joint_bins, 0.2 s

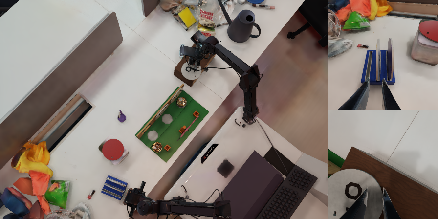R joints -6 112 101 -63 -17 -37, 442 -308 121, 26 26 -93, 55 -83 -8, 25. L joints 40 42 14 -2 18 12, 241 438 104, 81 30 -50, 33 -94 -4, 19. Camera 152 249 1498, 16 -18 -97, -76 -65 0

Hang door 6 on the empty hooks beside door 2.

129 126 124 130 128 129 74 128 128 128 128 128 128 57
